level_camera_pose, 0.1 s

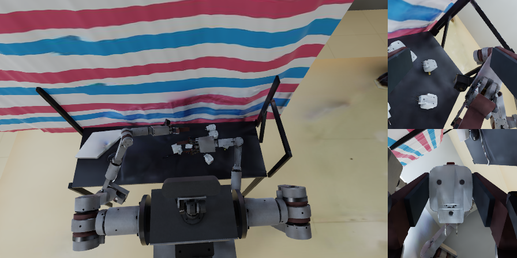R -77 1079 474, -98 18 -2, 17 86 -48, 42. L -43 1021 564, 92 30 26, 39 -71 -58, 77. Camera 1314, 0 88 48, 100 0 0
R481770369402518498517586452042 L489755391592530526539429442077

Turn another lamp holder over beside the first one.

R480780360414549492550585486000 L490755391592530526539429442078
